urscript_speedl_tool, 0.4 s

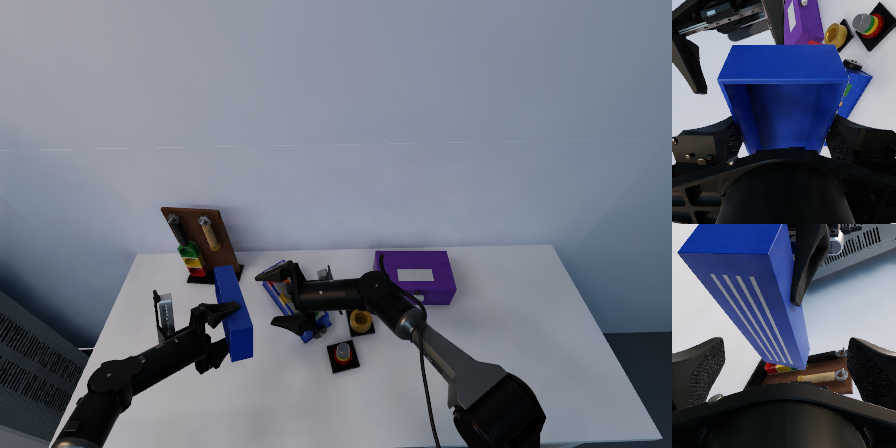R -132 614 347, -94 32 11, -24 -85 46, 97. L -209 645 312, 64 37 67, -10 91 -41, 76. Camera 916, 0 74 67, 100 0 0

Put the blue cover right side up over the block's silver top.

speedl(in_tool([0.004, 0.000, 0.004, -0.01, 0.00, 0.00]), a=5) # right
rq_move(5) # right
speedl(in_tool([0.055, -0.047, -0.002, 0.15, 0.22, -0.55]), a=5) # left
rq_move(101) # left
